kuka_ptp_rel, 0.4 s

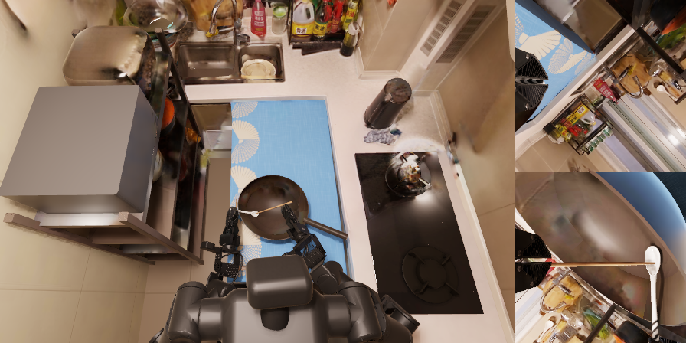R joints 18 -41 31 -134 109 8 34, 398 -71 169, 87 34 -36, 2 69 72, 5. L joints 25 24 -33 -110 51 -35 11, 396 150 145, 100 -7 -1, -4 -68 73, 7. Camera 49 36 1350, 40 1 -92, 0 -100 -1

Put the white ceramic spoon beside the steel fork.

R: PTP_REL {A1 2.41, A2 -5.99, A3 -5.28, A4 -4.49, A5 -5.45, A6 0.69, A7 0.29}
R: GRIP(0.0)
L: PTP_REL {A1 1.78, A2 3.58, A3 1.17, A4 -6.49, A5 0.25, A6 1.65, A7 3.27}
L: GRIP(0.0)
